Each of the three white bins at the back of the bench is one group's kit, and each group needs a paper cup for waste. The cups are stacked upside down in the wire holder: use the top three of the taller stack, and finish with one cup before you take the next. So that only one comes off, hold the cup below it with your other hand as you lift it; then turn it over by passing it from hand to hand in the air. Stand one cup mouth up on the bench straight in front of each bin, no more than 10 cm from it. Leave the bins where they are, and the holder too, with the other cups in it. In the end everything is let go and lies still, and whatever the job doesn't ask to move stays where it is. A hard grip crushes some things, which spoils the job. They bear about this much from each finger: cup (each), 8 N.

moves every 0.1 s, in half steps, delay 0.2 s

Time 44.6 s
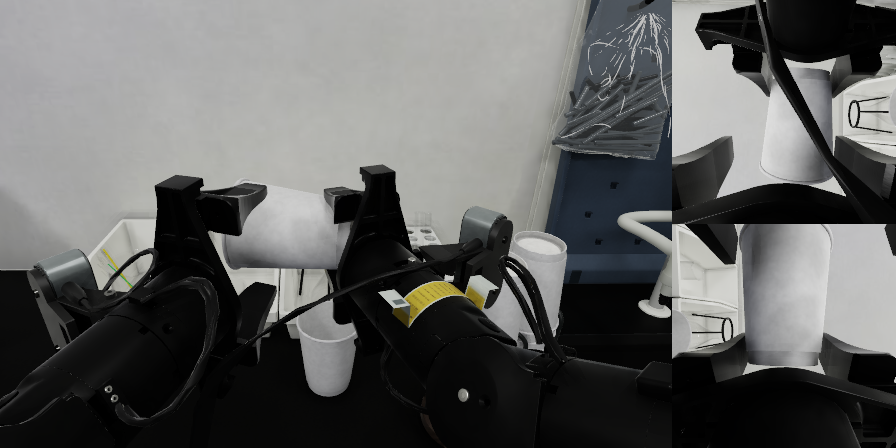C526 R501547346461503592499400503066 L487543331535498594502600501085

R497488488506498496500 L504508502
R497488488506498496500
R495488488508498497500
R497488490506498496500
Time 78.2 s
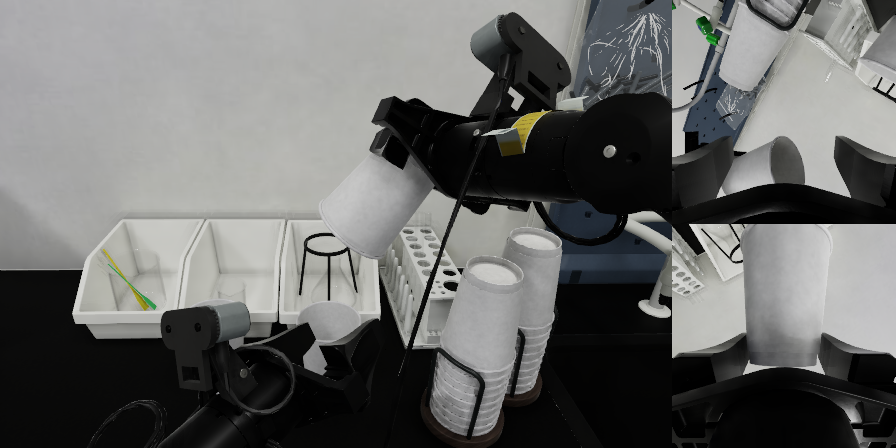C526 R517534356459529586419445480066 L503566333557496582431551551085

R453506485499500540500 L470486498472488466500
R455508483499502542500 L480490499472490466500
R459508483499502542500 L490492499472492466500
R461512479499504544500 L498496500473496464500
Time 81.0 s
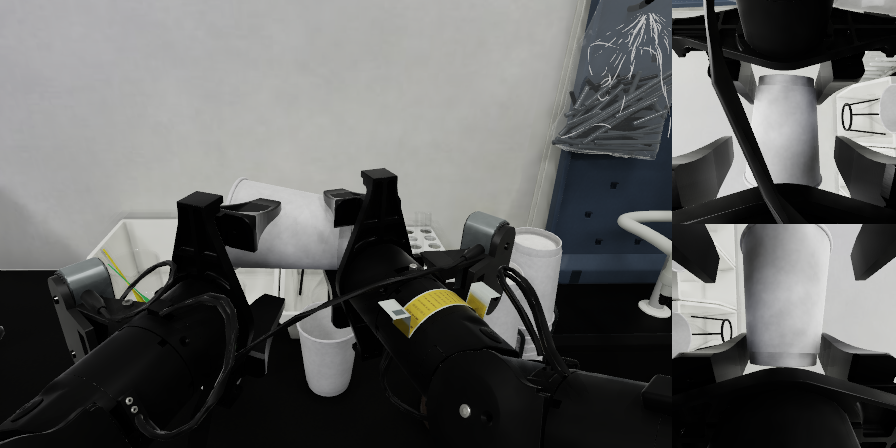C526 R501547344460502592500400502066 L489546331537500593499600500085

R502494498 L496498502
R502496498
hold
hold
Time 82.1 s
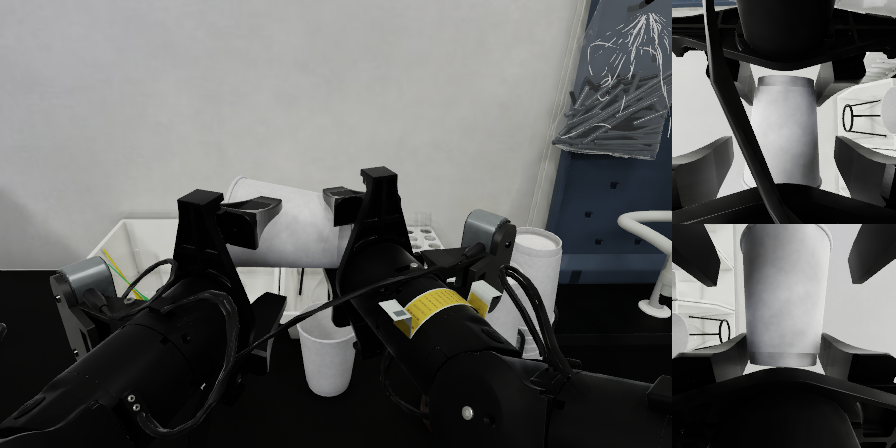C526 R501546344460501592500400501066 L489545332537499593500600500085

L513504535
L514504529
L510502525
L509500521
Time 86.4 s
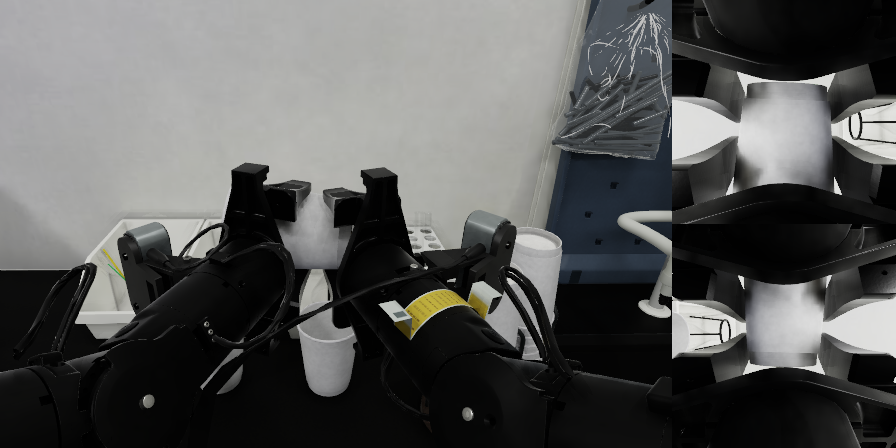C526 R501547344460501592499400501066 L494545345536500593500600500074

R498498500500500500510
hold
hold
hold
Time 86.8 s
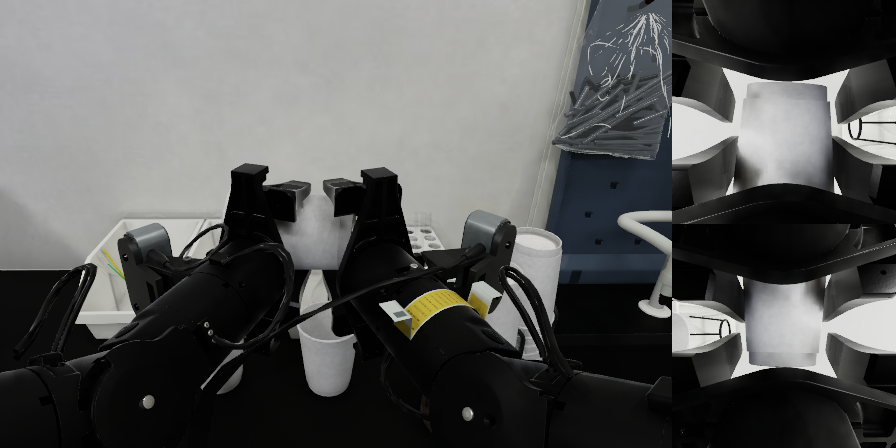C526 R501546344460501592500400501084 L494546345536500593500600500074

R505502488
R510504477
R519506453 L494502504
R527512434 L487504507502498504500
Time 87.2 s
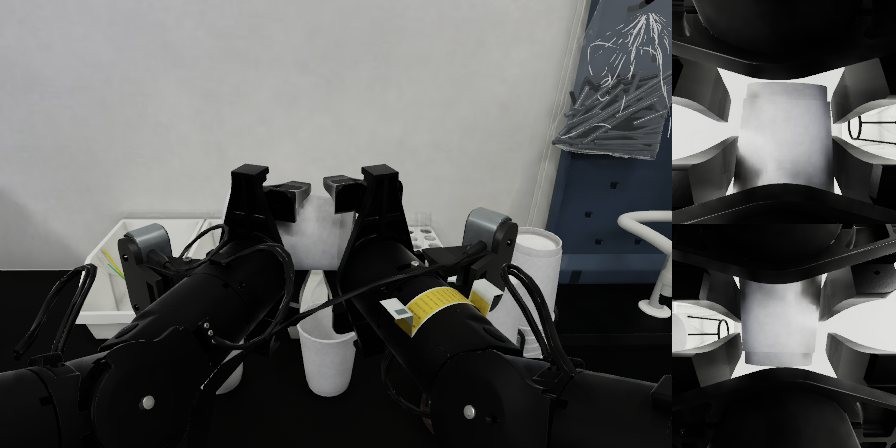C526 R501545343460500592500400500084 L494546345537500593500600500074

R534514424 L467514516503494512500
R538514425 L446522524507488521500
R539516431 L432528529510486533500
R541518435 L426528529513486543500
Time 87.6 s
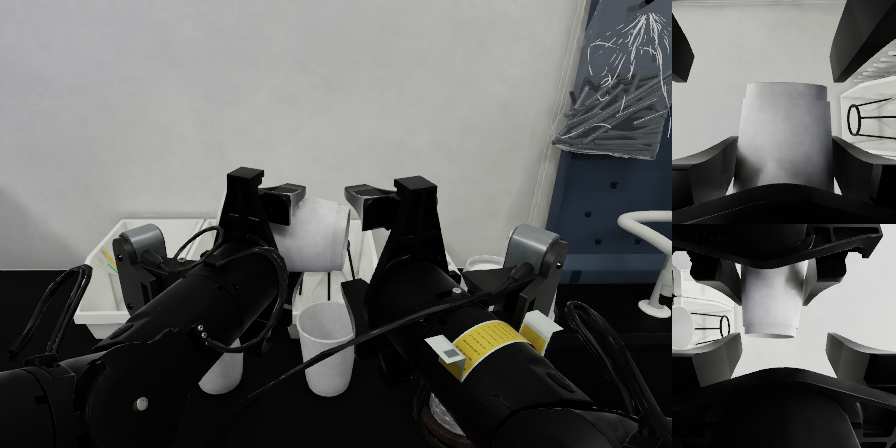C526 R506544333460499592500400499084 L491547346535501594496600500074

R536522446494500496500 L426530529513488547500
R531526456494500496500 L426532527512488549500
R525530466494500496500 L426532523512488549500
R520534471492500493500 L424534521510488549500
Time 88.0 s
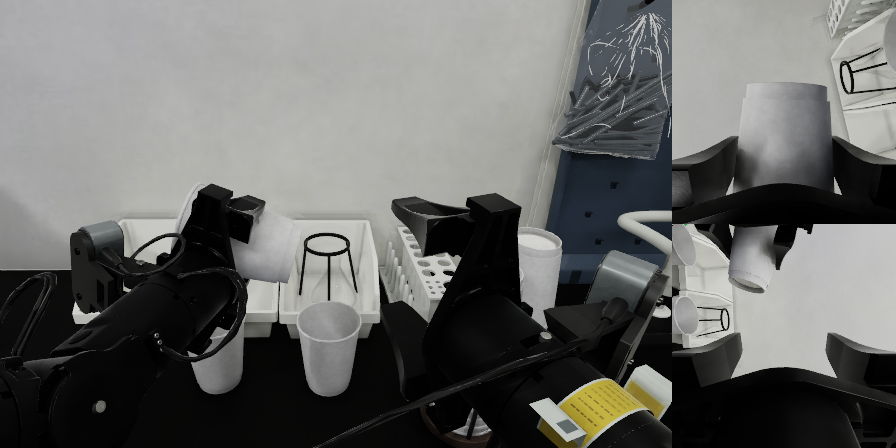C526 R514541322460497592502400498084 L478552350529503596474596505074

R516536479492500493500 L424538521508490549500
R511536485492498493500 L424540521508490549500
R505540488492498493500 L426544521507490547500
R503540492491498491500 L428546521505490546500
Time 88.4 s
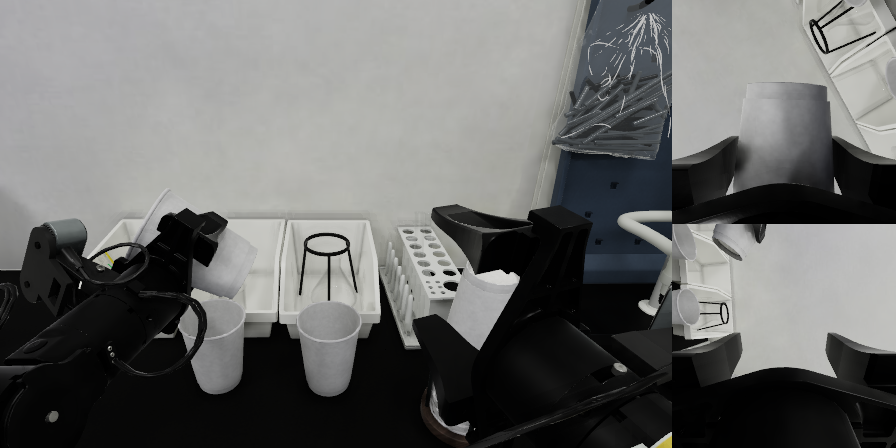C526 R519540316461496592503400497084 L466558354523505597448585508074

R500540494491498491500 L430548521503490544500
R500540494491498491500 L430550523501490542500
R500544496491498491500 L432552525501490538500
R498546496491498491500 L432554525499492538500
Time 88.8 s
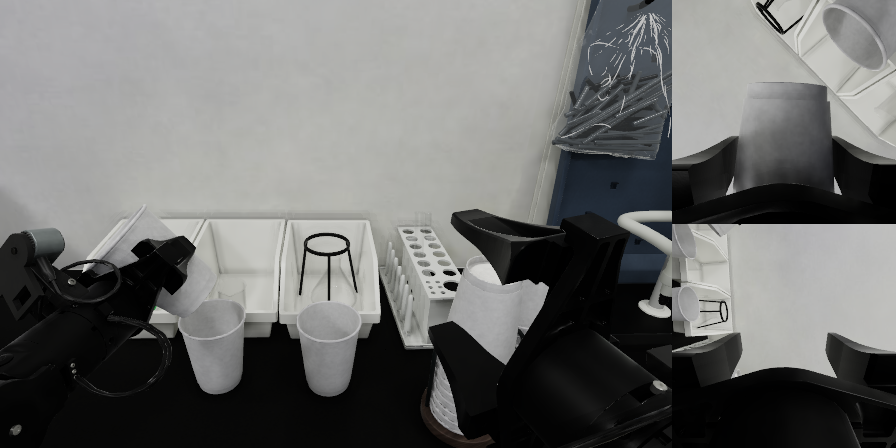C526 R522540314461495592503400496084 L454565357518508598427568507074

R498546498491498491500 L434556527499492536500
R496544500491498491500 L436558527498492534500
R494542504491498491500 L440558530498492530500
R492542505491498491500 L442554532498490528500
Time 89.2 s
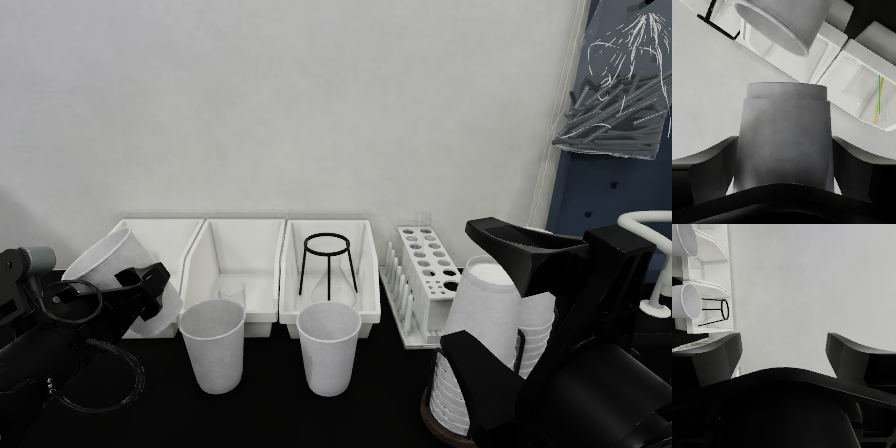C526 R523541312461495592503400496084 L443575360513513598414551504074

R489542507491498491500 L443550536500490526500
R489542507491498491500 L443546536500490526500
R489542507491498491500 L445546536500492524500
R489538507491498491500 L447546534500492524500
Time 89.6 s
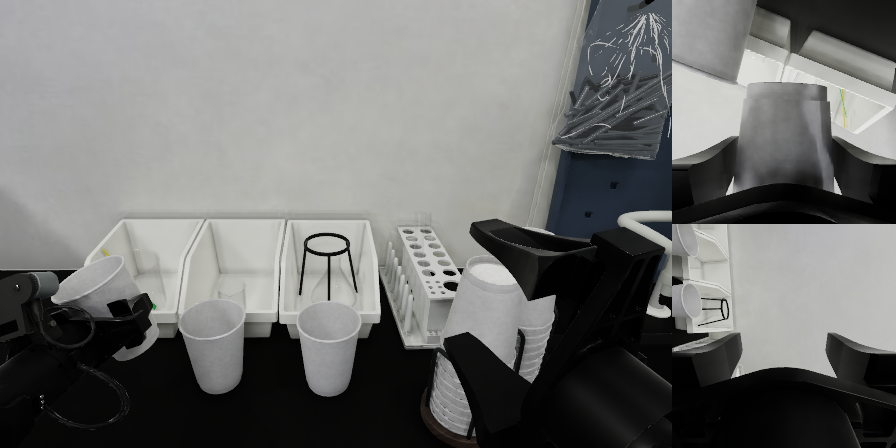C526 R524541312461495592503400496084 L434587365507519598406535500074

R492528505492498493500 L454540531500492522500
R494518504 L458534527500492522500
R498508502 L468526522502494522500
L475520518504496522500
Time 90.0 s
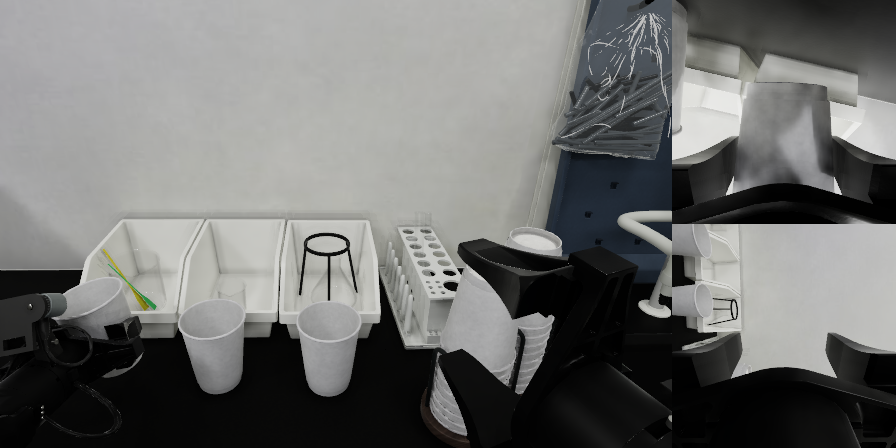C526 R523545312460500592500400500084 L426599369502524597402520497074

L479512513507498521500
L481508511507498521500
L483502509507496515500
L487496509507496513500
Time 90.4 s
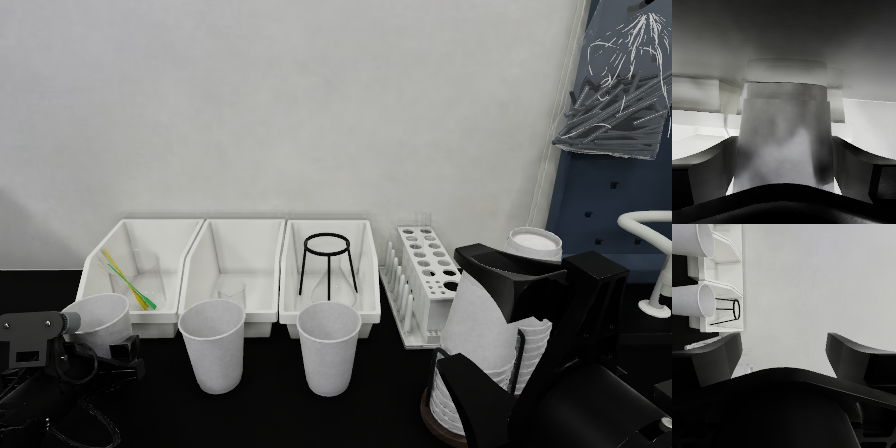C526 R522545312460501592499400500084 L424606370501526597400506499074

L489494507508496505500
L489492507508496501500
L490496505506494496500
L490500505504494496500
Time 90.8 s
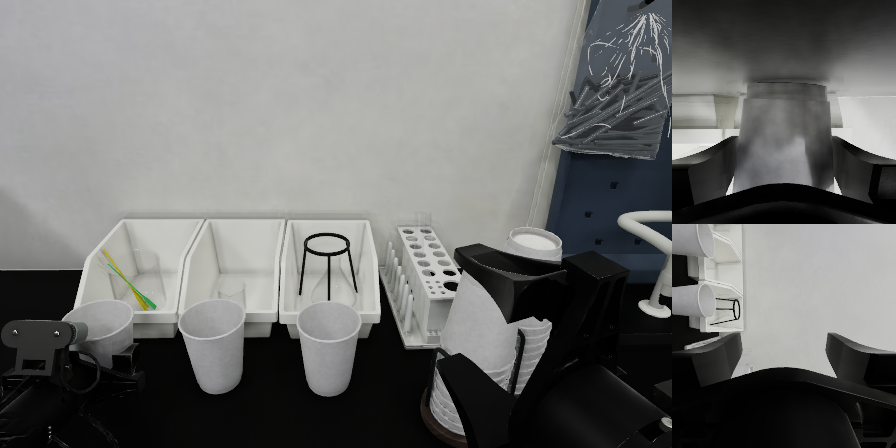C526 R523546312460501592499400500084 L423608371500525597400498501074

L490504505502494496500
L490508503502494496500
L490508503500494496500
L490508501498494498500
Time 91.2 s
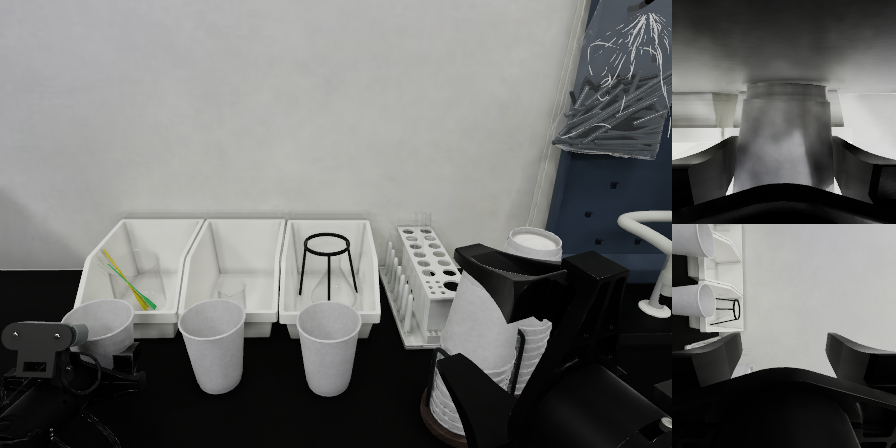C526 R522546312460501592499400500084 L423608372500522597400498501074

L490508501498494498500
L490508501498494498500
L490508501498494496500
L490508499498494496500
L490508499498496498500
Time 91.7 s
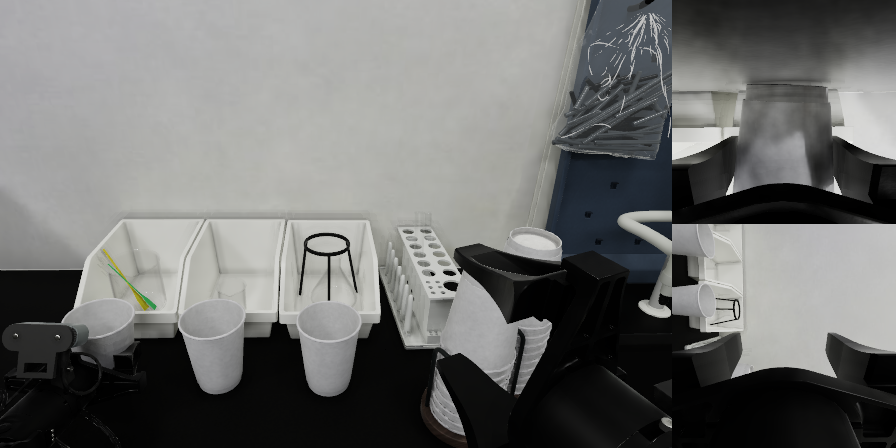C526 R523546312460501592499400500084 L423608372500521598400498501074

L492508499
L494506498
L496506498
L498506498
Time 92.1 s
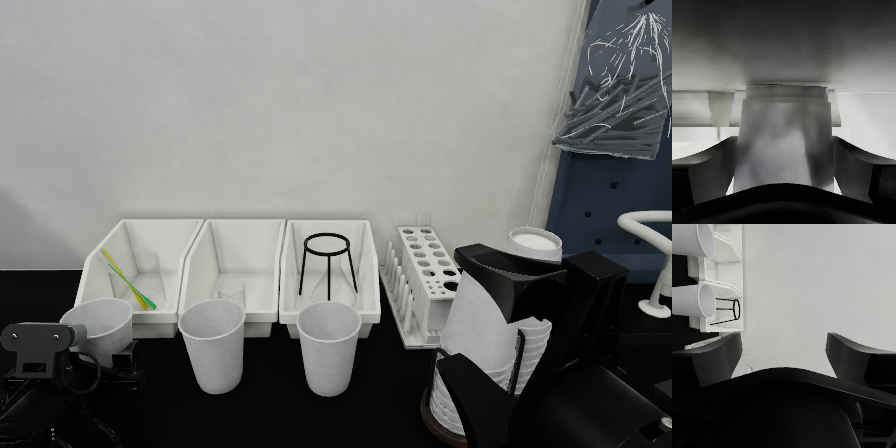C526 R523546312460501592499400500084 L423609372499521598400499499074

L498506498
L500506498
L500504498
L500504498
L500504498
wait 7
L500502500498500500512
L500502500498500500512
L500496502500500498507
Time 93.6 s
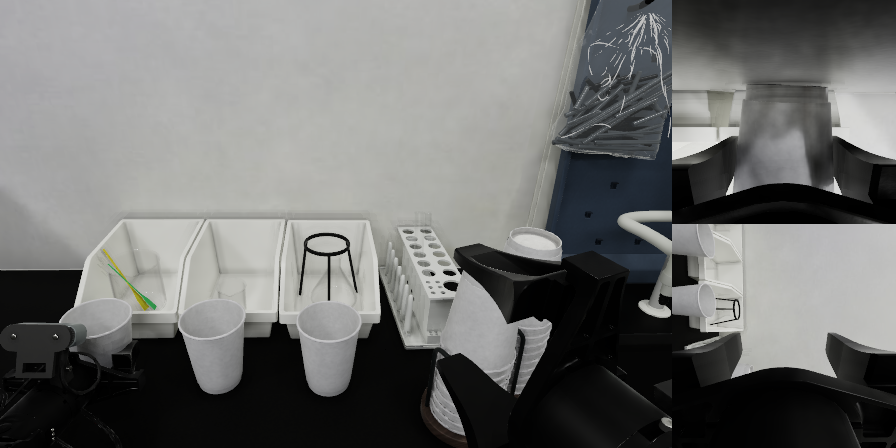C526 R523546312460501592499400500084 L422609372499522598400499499076

L501472508508500499500
L501464510510500499500
L501466508510500499500
L502468504510500499500
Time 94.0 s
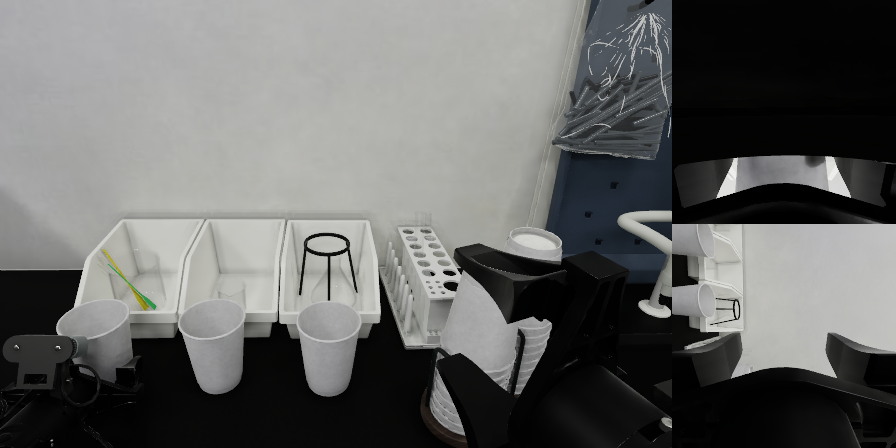C526 R523546312460501592499400500084 L422614370498527596400498499085

L502472500508500499500
L502476476
L503480452
L503482436
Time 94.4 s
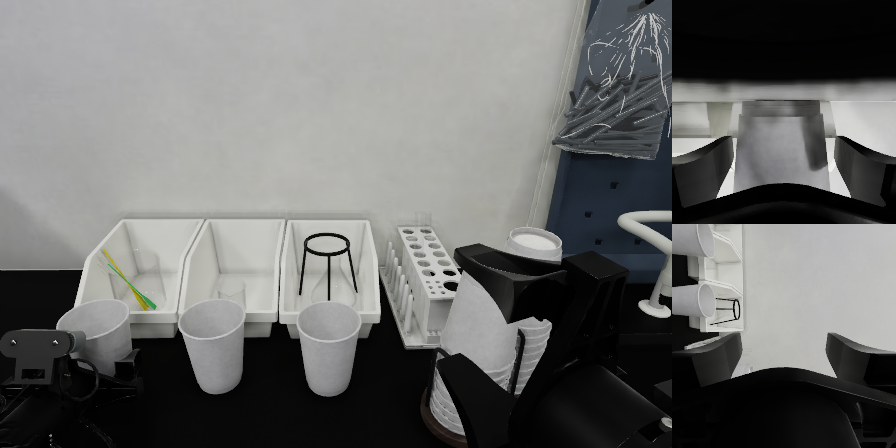C526 R523546312460501592499400500084 L422611371498524597400499499085

L503484432
L502480440
L504478450498500500500
L503478464
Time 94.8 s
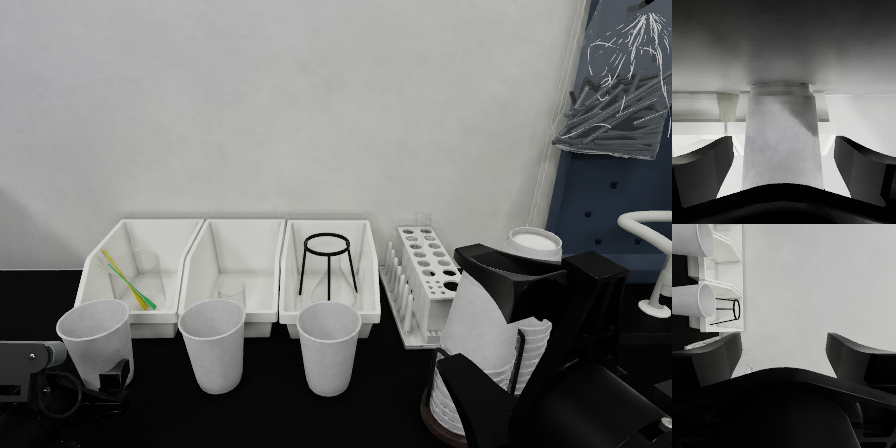C526 R523546312460501592499400500084 L422607361498523597400499499085

L502480472
L504492476494500500500
L502500478492500499500
L503506482490500499500
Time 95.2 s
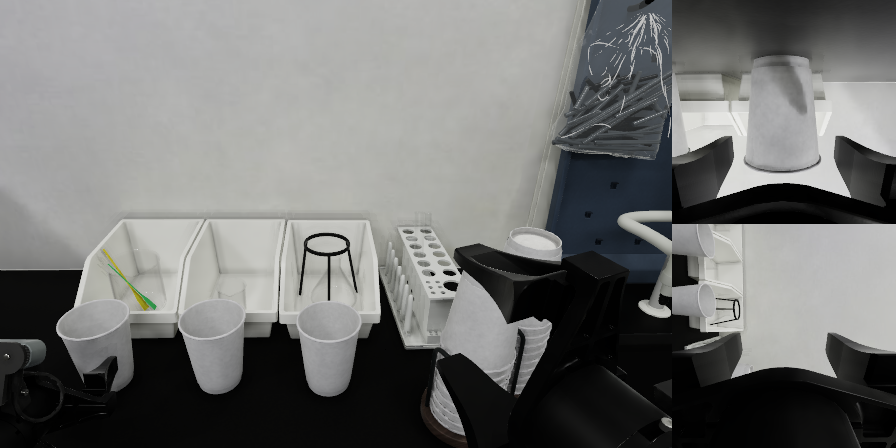C526 R523546312460501592499400500084 L422600356498521598400499498085

L503508484490500499500
L503510484490500499500
L503512484492500499500
L503512484492500499500
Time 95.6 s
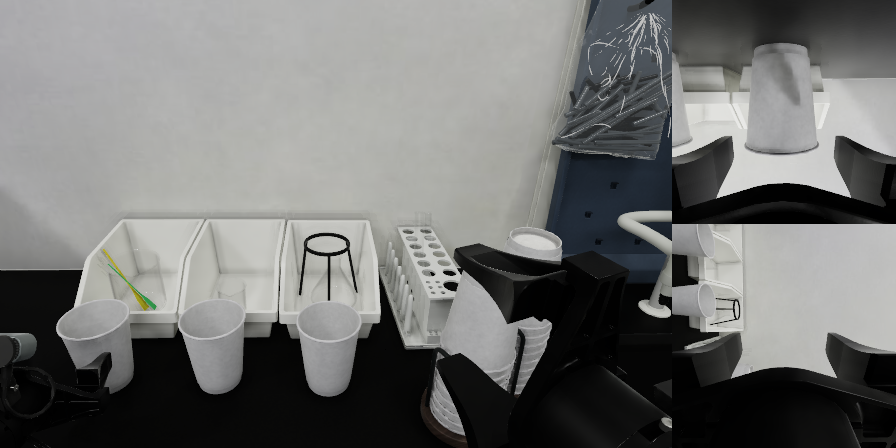C526 R523546312460501592499400500084 L422597354498522597400499498085

L505512484490500499500
L505516486490502499500
L505520490492502499500
L505524492492502499500
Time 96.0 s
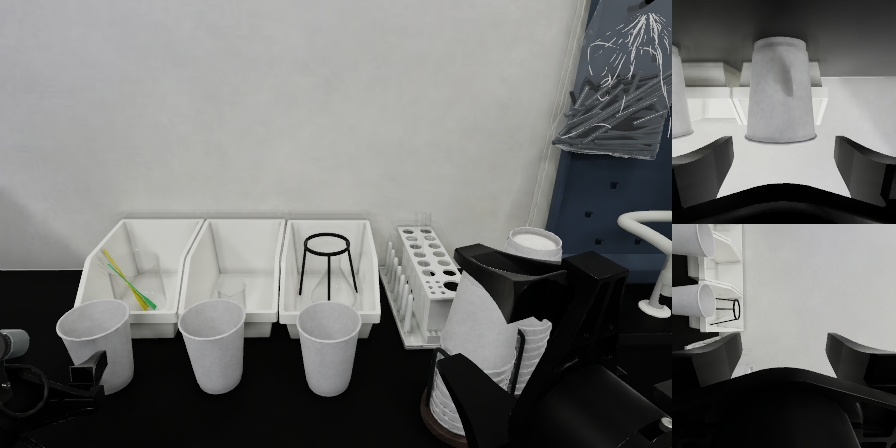C526 R523546312460501592499400500084 L421595352498523597400499498085

L504526494492500501500
L504524494492500501500
L504524494492502501500
L506522496494502502500
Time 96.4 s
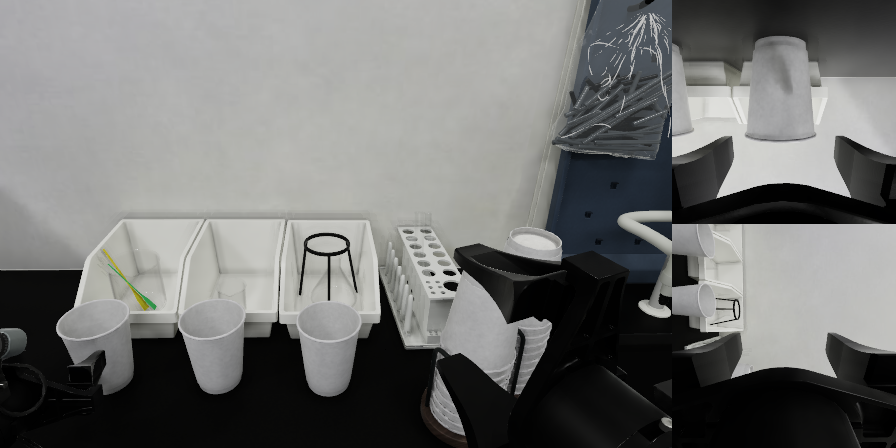C526 R523546312460501592499400500084 L421595352498524597400500498085

L506516498
L504512498
L504510500
L502508500
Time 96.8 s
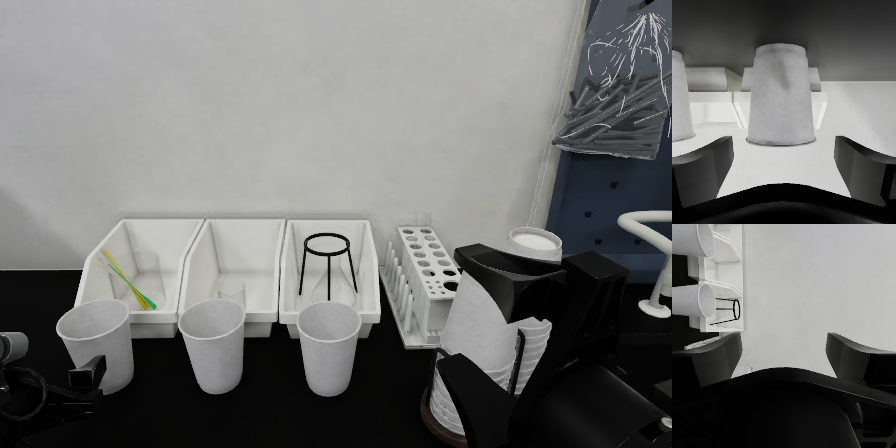C526 R523546312460501592499400500084 L422596351498525597400499498085

L502506500
hold
hold
hold
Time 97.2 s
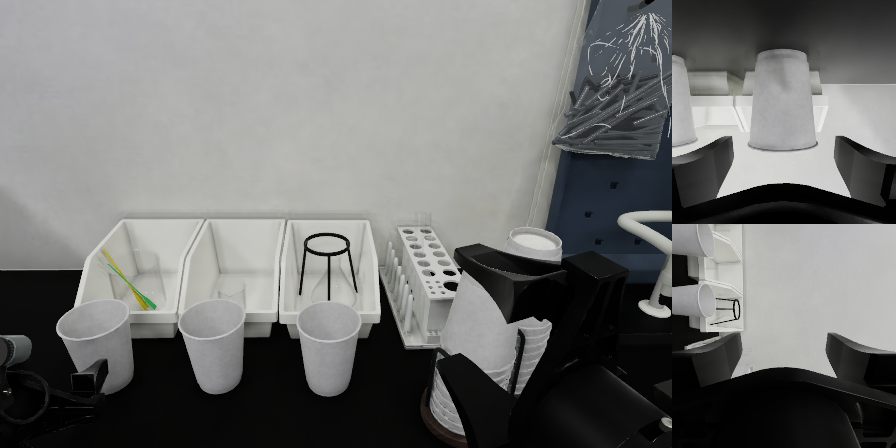C526 R522546312460501592499400500084 L422598351498526596400499498085

hold
hold
hold
hold
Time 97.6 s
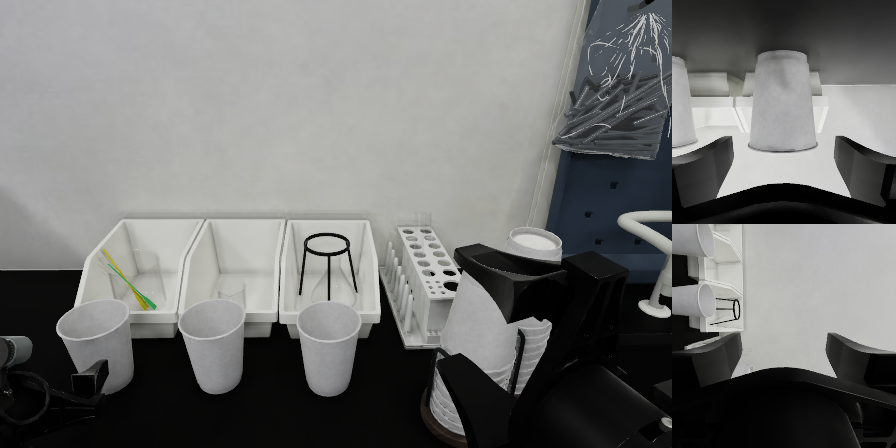C526 R522546312460501592499400500084 L422598351498526596400499498085

hold
hold
hold
hold
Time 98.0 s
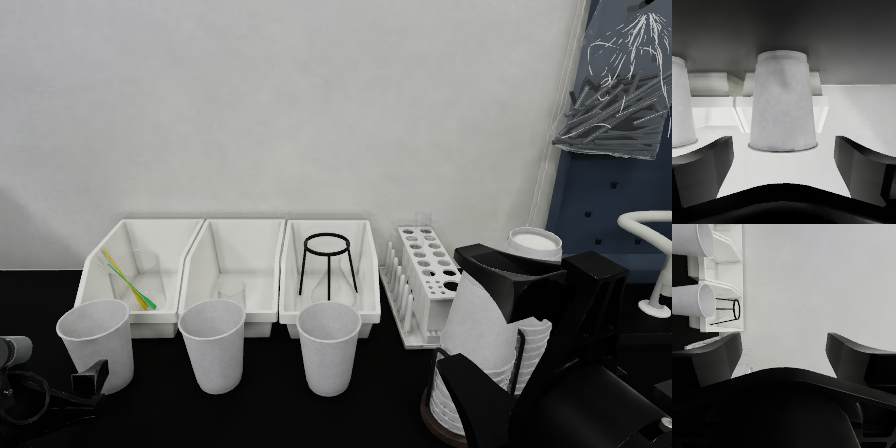C526 R522546312460501592499400500084 L422598351498526596400499498085

hold
hold
hold
hold
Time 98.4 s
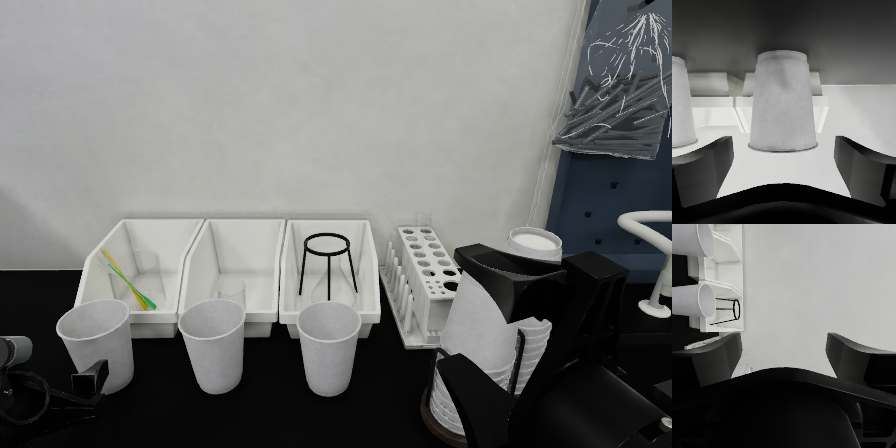C526 R522546312460501592499400500084 L422598351498526596400499498085

done
